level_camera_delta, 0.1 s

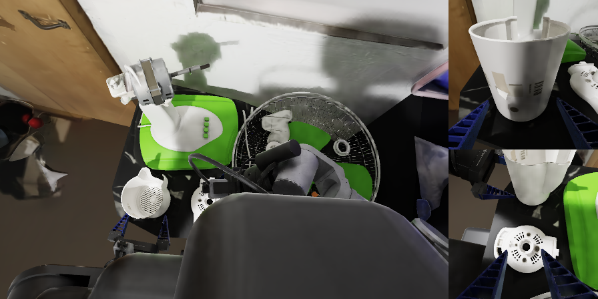R -25 820 66, -67 73 -14, -11 9 99, 51. L -222 887 23, 17 24 96, 99 -4 -17, 103. Camera 930, 0 97 24, 100 0 0

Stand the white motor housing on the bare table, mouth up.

R500500500500500500501 L496493476499500500501
